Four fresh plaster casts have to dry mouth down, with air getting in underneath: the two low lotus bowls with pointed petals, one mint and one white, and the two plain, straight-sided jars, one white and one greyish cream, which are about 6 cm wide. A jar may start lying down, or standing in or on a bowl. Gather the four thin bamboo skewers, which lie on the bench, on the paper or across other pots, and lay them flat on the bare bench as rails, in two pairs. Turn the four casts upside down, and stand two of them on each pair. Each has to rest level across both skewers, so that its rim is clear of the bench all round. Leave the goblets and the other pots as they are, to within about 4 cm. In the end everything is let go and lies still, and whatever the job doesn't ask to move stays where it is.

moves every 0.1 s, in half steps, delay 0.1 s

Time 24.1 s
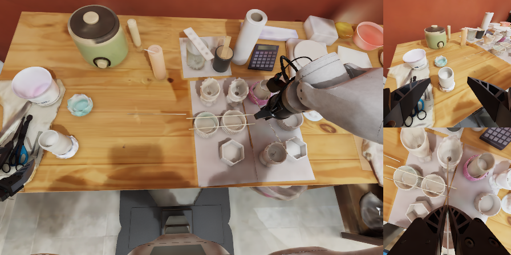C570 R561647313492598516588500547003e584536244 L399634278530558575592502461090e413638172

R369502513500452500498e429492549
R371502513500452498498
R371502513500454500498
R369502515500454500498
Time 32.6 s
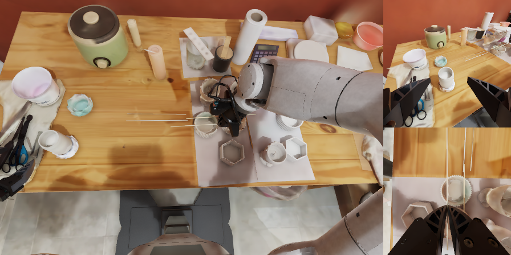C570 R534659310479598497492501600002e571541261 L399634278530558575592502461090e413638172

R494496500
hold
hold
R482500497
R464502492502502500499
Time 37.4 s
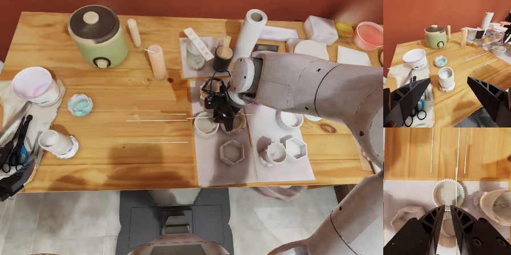C570 R538661319479598499492499600013e567544265 L399634278530558575592502461090e413638172

R578530529
R549524519
R520512507
R508504501
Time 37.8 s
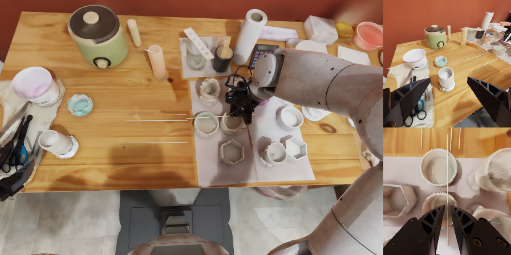C570 R550666324479598498492500600013e571548268 L399634278530558575592502461090e413638172

hold
hold
R502510498
R502518498
R502522498
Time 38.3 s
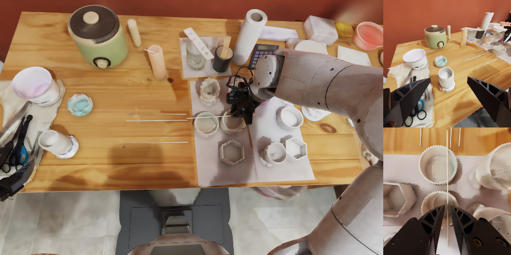C570 R550668323479598498492500600013e572549269 L399634278530558575592502461090e413638172

R502522500
R500518500
R500514500
R500506500502498500487
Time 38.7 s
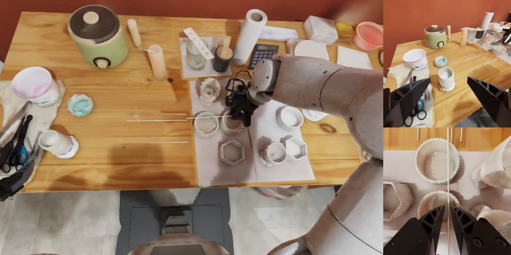C570 R550672323479598498492500600013e572551270 L399634278530558575592502461090e413638172

R500502500500498500487
hold
hold
hold
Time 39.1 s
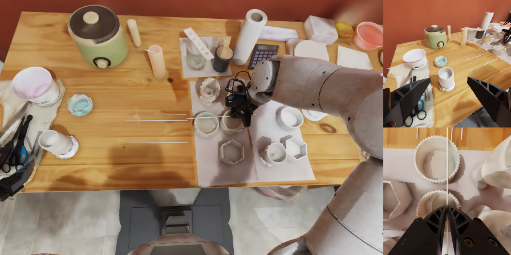C570 R550672324479598498491500600002e572551270 L399634278530558575592502461090e413638172

hold
R500486500
R500472500
R478458493
R457454479502502500499
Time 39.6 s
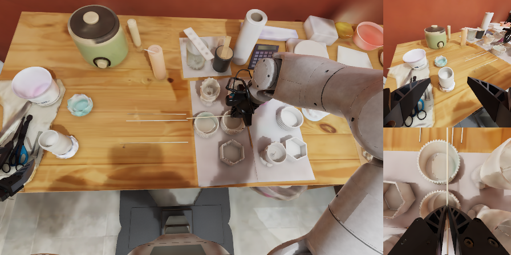C570 R549668323479598498491501600002e571549268 L399634278530558575592502461090e413638172

R430452465
R418454460502502500499
R436468470
R459480479
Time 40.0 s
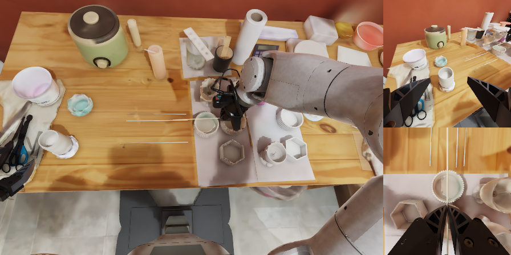C570 R535660315479598498493500600002e568542263 L399634278530558575592502461090e413638172

R482488493
R494494500
R500496502
R500496502
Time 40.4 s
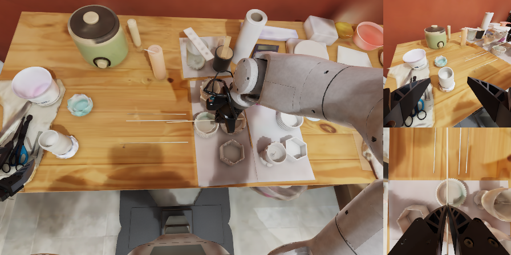C570 R533659314479598498493500600002e566540262 L399634278530558575592502461090e413638172

R500496502
R500496502
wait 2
R486500495
R473502486
R442508468500502502499
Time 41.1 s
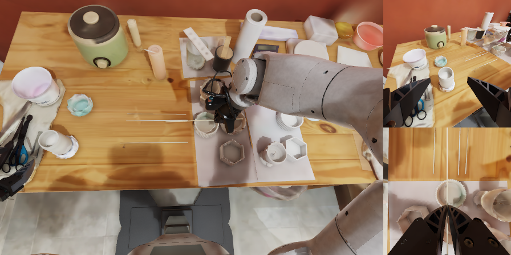C570 R530659313479598499493500600002e564540262 L399634278530558575592502461090e413638172

R419512456
R401512445498500500499
R394514441
R392522437500500500499
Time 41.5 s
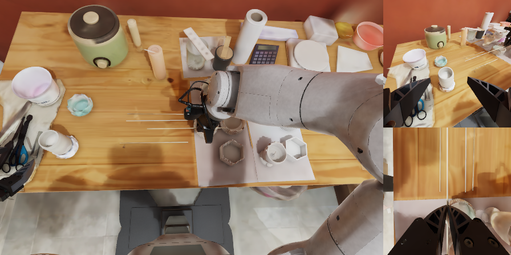C570 R511661304479598500497499600002e557539263 L399634278530558575592502461090e413638172

R394528435
R406548442498500500499
R413568448
R446572462e438544532
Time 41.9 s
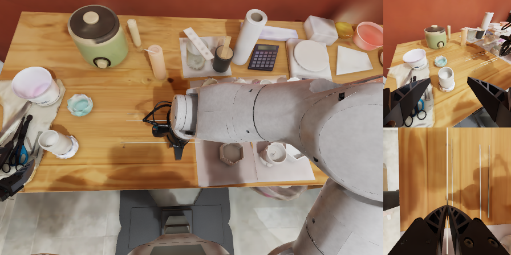C570 R492670293479598501499498600002e546543266 L399634278530558575592502461090e413638172

R471568478e452542527
R492548493
R498530494
R500512502
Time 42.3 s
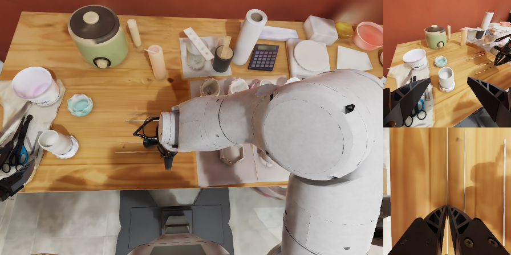C570 R488679291479598500497499600002e539549271 L399634278530558575592502461090e413638172

R500506500
hold
R498504498
R498504498
hold
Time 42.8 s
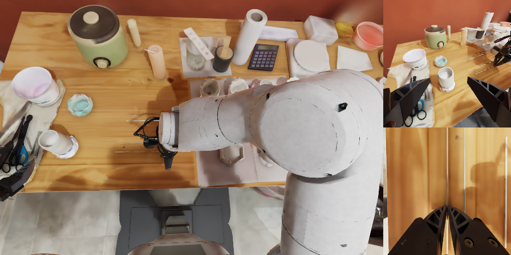C570 R488680291479598500498499600002e539550271 L399634278530558575592502461090e413638172

hold
hold
R500500500498502500514
R500500500498502500512
R502500500500500500507
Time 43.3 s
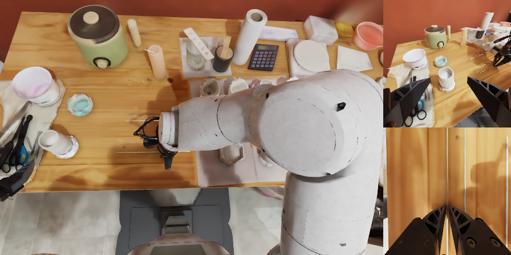C570 R488680291478598500498500600013e539550271 L399634278530558575592502461090e413638172

hold
hold
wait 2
R502482500
R502464502
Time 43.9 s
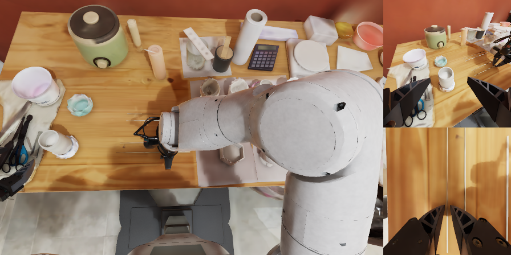C570 R489680290479598499498500600013e540548270 L399634278530558575592502461090e413638172

R525432522502502498505
R548410535500502496505
R563400550502502496509
R570402555502504496507
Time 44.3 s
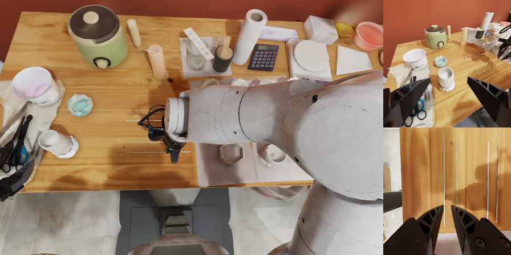C570 R497664295481598498498501600020e547540264 L399634278530558575592502461090e413638172

R584416564502504496512
R593432570504504496509
R601452575502506494515e529488484
R607466577502506494512e520498495
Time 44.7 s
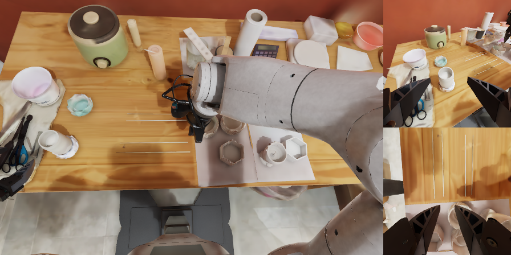C570 R516650308485599499500501600036e556535258 L399634278530558575592502461090e413638172

R611478580503504492517
R611484578503504492512
R611490576500506494516
R611492574500506494511
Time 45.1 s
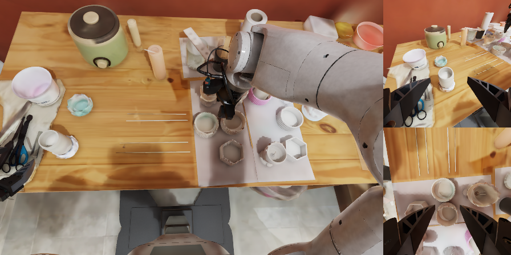C570 R539646323490600500502501600058e560538261 L399634278530558575592502461090e413638172

R611494576501504492516
R611496576501504492511
R611508576500506494512
R611518574500506494507
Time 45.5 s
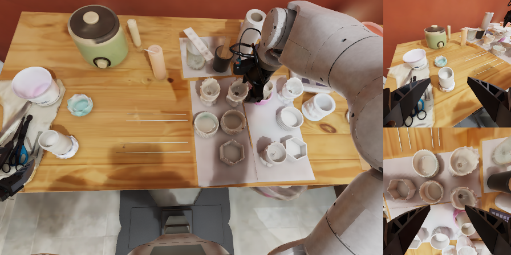C570 R561646339495600500504501600076e565547268 L399634278530558575592502461090e413638172

R604536567500504494500
R594546562502504494500
R567540543500502494500
R544526527
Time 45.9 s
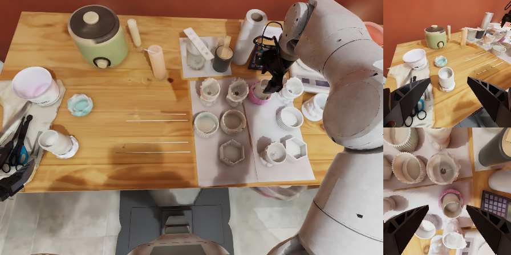C570 R580653350499600500507500600079e569560276 L399634278530558575592502461090e413638172

R517510515
R506504504
hold
hold
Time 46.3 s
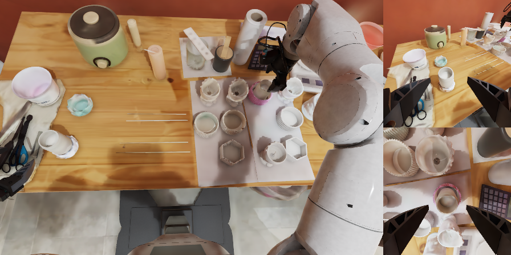C570 R582655352500600500507500600079e569565279 L399634278530558575592502461090e413638172

hold
R498514500
R498526498
R498536498
R498538498
R498538498
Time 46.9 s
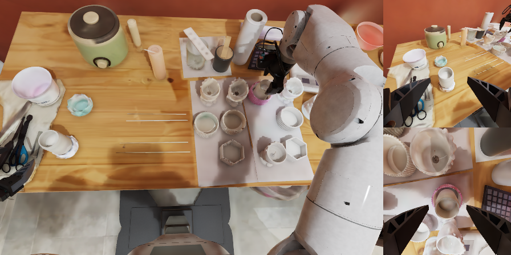C570 R582661352500600500506500600079e569567279 L399634278530558575592502461090e413638172

R500534500
R500530500
R500528500
R500514500500502500460
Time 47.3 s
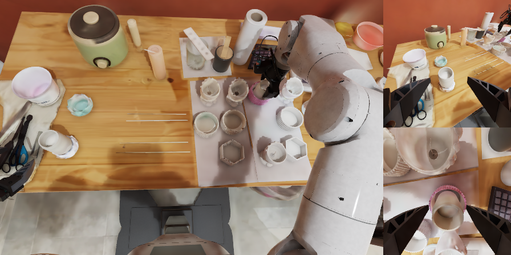C570 R582667352500600500506500600079e569570281 L399634278530558575592502461090e413638172

R500504500500502500460
R498498502502500500472
R498500500500500500479
R498500500500500500479
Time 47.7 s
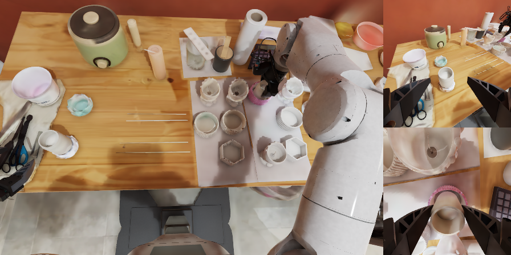C570 R582668352500600500507500600059e569571281 L399634278530558575592502461090e413638172

R500500500500500500479
R500480502 L510500505500504498500
R500462502 L518500507500506496500
R500430504 L541498517501514488500
R500412504 L559496524501522484500e472476500
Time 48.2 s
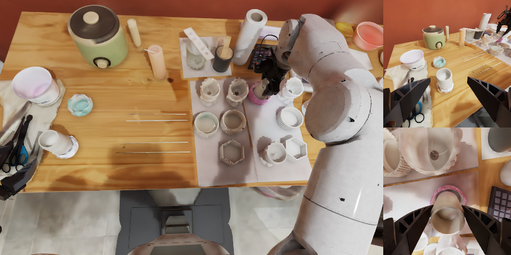C570 R582662351500600499507501600059e569567279 L403634279537557574590498457090e411638173

R498386504502500502490 L576494531501528480500e462472505
R498368502 L586504530497532478500
R459386483500504524490 L592500534502534476500
R420418461497506548490 L592494538504534476500
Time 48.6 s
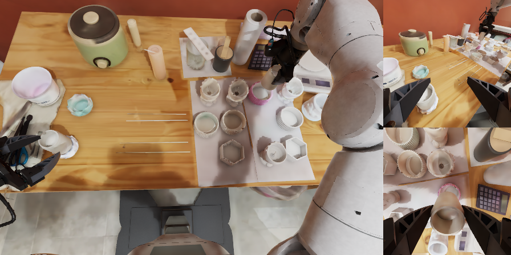C570 R578639349492600499508502600059e572559274 L420634286561548563577485438090e404635178

R404458443492508560490 L592494538502534476495e451478543
R398478439492508564490 L592494538502534476495e447470547
R392490433490508565490 L590502534499534478495
R392490435490508565490 L590496536502532476500
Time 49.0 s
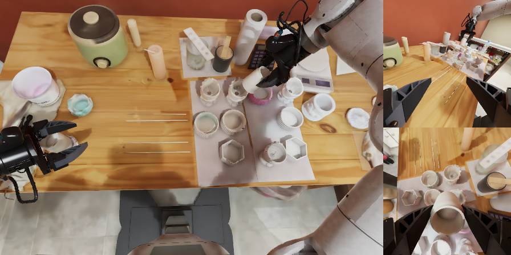C570 R556633337449586494511513599059e582554267 L440633293582534546555474421085e396633189

R392492435490508565490e558510466 L590494538502532476500
R394492435492508566490 L590492538502534476500e470492592
R396494431490508563490 L590492538504534476500e479494603
R394492431490508565490 L588494540503534478500
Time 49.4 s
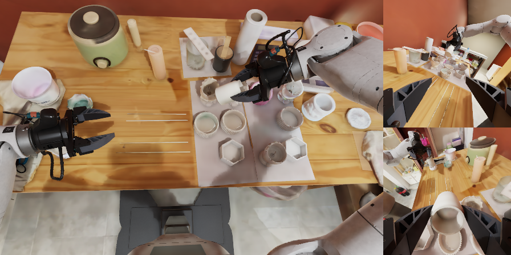C570 R534632324415552494508524597059e594559261 L459632300595517525529467410084e393634207

R392496431489506567490 L590488540503534478500
R392496431487506567490 L591482542504532476500
R394496443491506551490 L584484530505522482500
R393498455491504538490 L575488519505510490500
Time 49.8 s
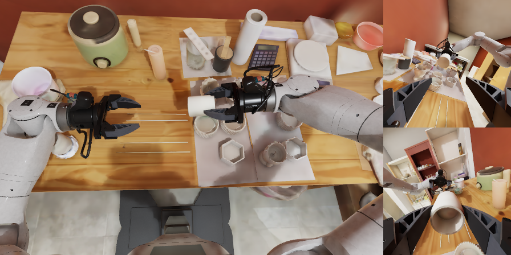C570 R512631312400509498501533595059e601569261 L477631307600502504504465406084e396638225

R418496474497500522490 L550494507
R443502486498498506490 L532496502e503498512
R472498498 L516498501e495492508
R488498495 L504500498
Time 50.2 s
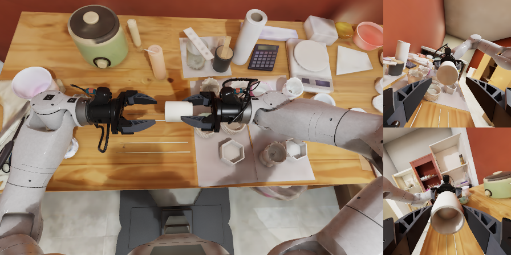C570 R499631308400500498498534594059e598573265 L484630308600500503502466406084e400641230

hold
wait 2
L512500501
L524500502
L534500500
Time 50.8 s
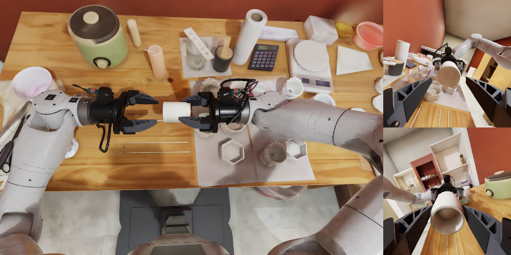C570 R499631308400500498498534594059e598573266 L486630308600500503503466406084e400641231

L538500499
L538500499
L536498498
L530498500
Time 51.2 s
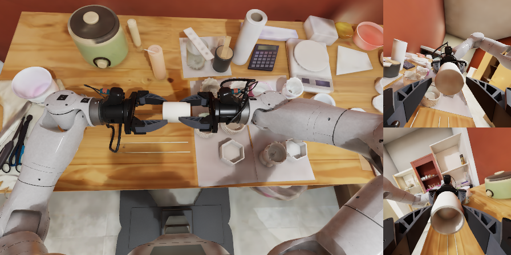C570 R499630308400500498498534594059e598573266 L493631308600500503503466406084e403643232

L528498500
L516500499500502500460
L506500498500502500460
L500500500500500500469
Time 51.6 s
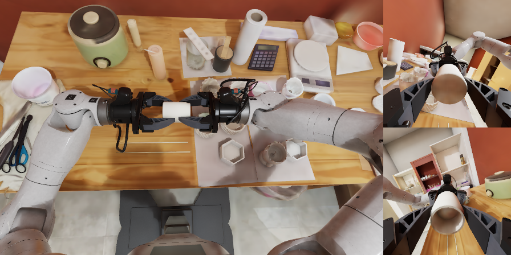C570 R499630308400500498498534594059e598573266 L497630308600500502502466406059e405644234

L500500500500500500479
L500500500500500500479
L500500500500500500479
R500500500500500500523
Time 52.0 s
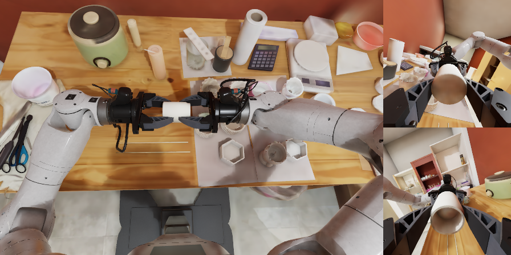C570 R499630308400500498498534594059e598573266 L497630308600500502502466406059e405644234

R502500500500500500523
R502500500500500500516
hold
hold
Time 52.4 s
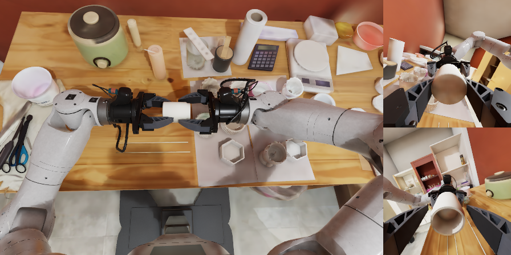C570 R499630308400500498498534594080e598573266 L497631308600500502502466406059e405644234

hold
R514500499 L490500501
R528500500 L478500501
R554500504 L470504502501502508490
R574498505 L468510506503502514490
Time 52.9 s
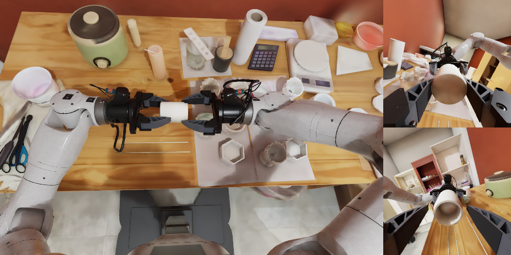C570 R504630308400499497497535594080e600574264 L493631308600502501502466406059e403641235

R564500506 L467520514508508533490
R544500507 L469532518513512549490
R520498503 L466528528516514555490
R508498503 L466530528516516557490
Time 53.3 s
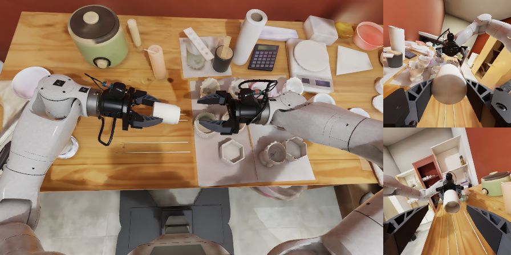C570 R514631309400500498498535594080e604575260 L487638311594533494503473404059e399632242

L466528530518516557490
L466526528518516557490
L466526528518514559490e496416558
L466526528518516559490e502414554
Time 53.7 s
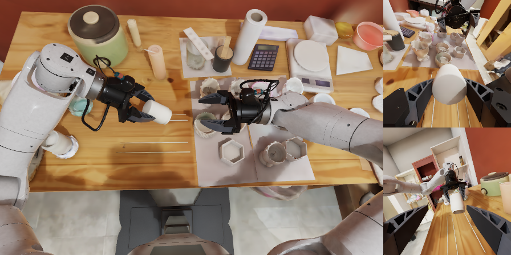C570 R514630309400500498498534594080e604575260 L480647315571570490501485401059e398619254

L462526530518516559490
L466526530516516557490
L470528526516516557490
L468528528516516557490
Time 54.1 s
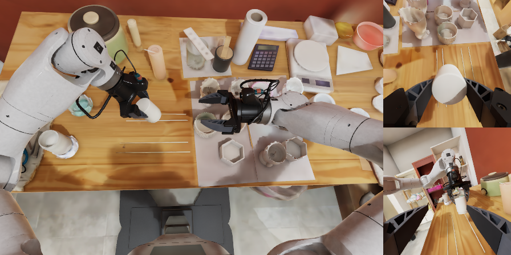C570 R514630309400500498498534594080e604574260 L472655320534594493493495400059e402604265

L466528526516516555490
L466530526514514555490
L483534515508508533490e530458524
L495532508503504510490
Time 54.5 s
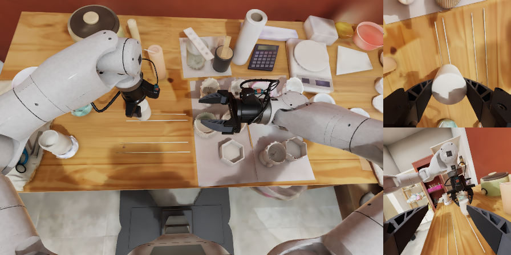C570 R514630309400500498498534594080e604574260 L467662324501600500485500401059e408594271

L494518506
L496506502
hold
hold
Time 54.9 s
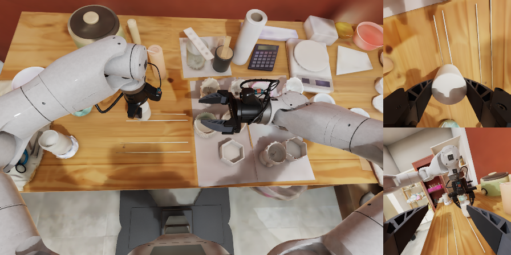C570 R514630309400500498498534594080e604574260 L467664325500600500485500401059e409593272

L498510498
L498518496
L498520496
L498518498e500482500
L498514498e500474502
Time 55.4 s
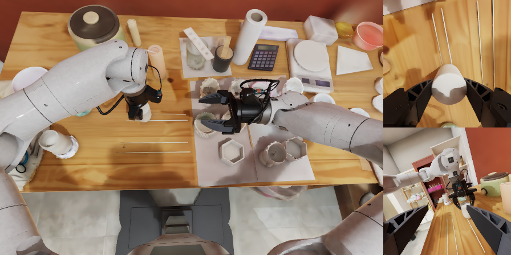C570 R514630309400500498498534594080e604574260 L467669324501600499485500401059e409593272

L494506504
hold
hold
hold
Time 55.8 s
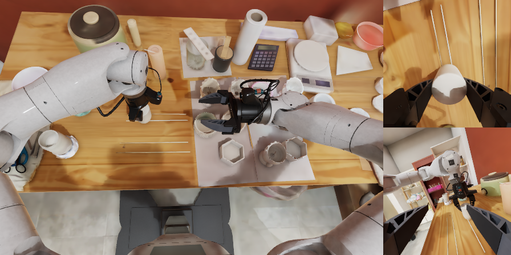C570 R514630309400500498498534594080e604574260 L467669324500600500485500401059e409591272

hold
L500500500502500500523
L500500500502500500523
L498500498500500500517
Le502486500
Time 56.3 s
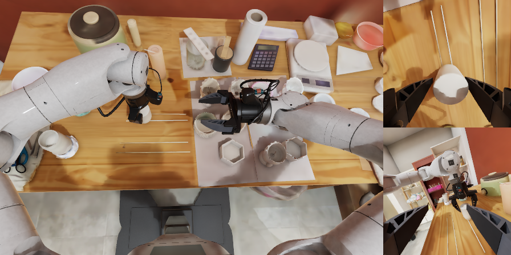C570 R514630309400500498498534594080e604574260 L467669324500600501484501401081e409591272

Le502486500
L498496504
hold
hold
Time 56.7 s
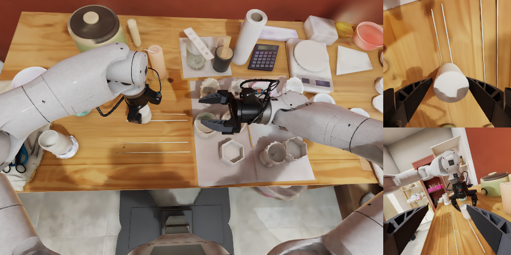C570 R514630309400500498498534594080e604574260 L466669325500600501485501401081e409589272

hold
hold
hold
hold
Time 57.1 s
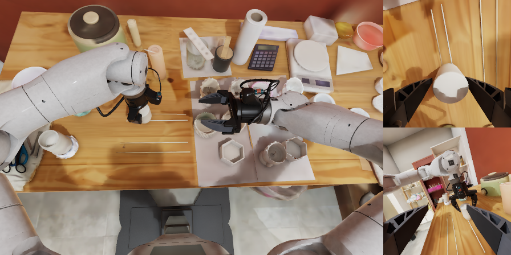C570 R514630309400500498498534594080e604574260 L466669324500600501485501401081e409589272

hold
L500482500
L500462500
L498436500500500502500
L494420500502498504500e500438494
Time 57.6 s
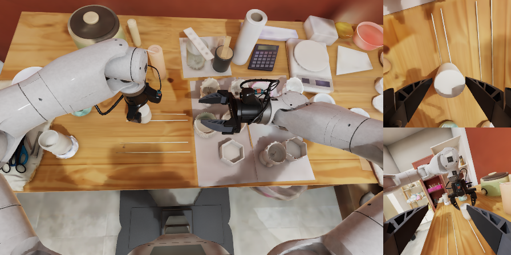C570 R514630309400500498498534594080e604574260 L466663324499600499484499401081e409584271

L451424483505494518500e489420479
L406434466508492537500
L383454452506490528500
L377470448505488514500
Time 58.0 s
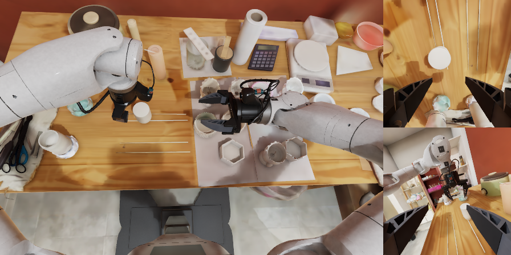C570 R514630309400500498498534594080e604574260 L451650317482598502488500401081e404573265

L370482441502484506500
L374486441500484502500e425488401
L374488441500480496500
L374488443503478492500
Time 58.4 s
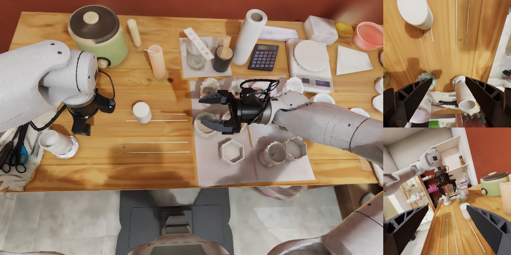C570 R514630309400500498498534594080e604574260 L425648304479598500499499400081e389571245

L383490446505468480500
L393488449506458470500
L428488467506466472500
L455486489509474481500
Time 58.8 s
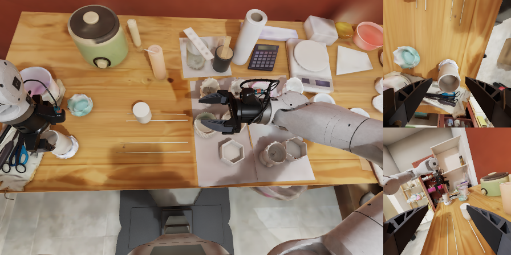C570 R514630309400500498498534594080e604574260 L404647294495600498522499403081e380575225

L482490497507486490500
L494492504504496496500
L500496504
hold
